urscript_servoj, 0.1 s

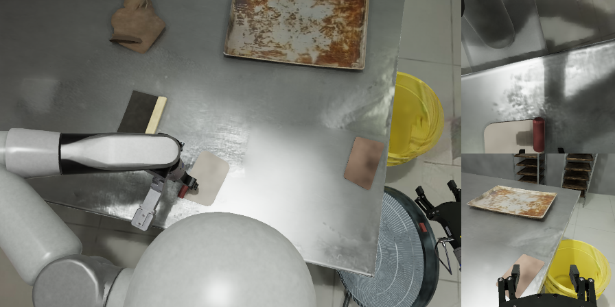R joints -19 23 60 -115 16 36 71, 361 -434 205, 88 38 -28, 40 -92 1, 69. L joints -101 54 116 -126 18 -28 -67, 268 170 51, -2 -4 -100, 19 98 -5, 46. Camera 119 -2 1009, 26 6 -96, 23 -97 0
servoj([-0.3325, 0.4088, 1.0557, -2.0023, 0.2781, 0.6248, 1.2317]) # right
rq_move(0) # right
servoj([-1.7571, 0.9457, 2.0242, -2.1989, 0.3066, -0.4954, -1.1704]) # left
rq_move(88) # left

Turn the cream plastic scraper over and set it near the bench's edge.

servoj([-1.7530, 0.9078, 2.0324, -2.2280, 0.3187, -0.4357, -1.2091]) # left
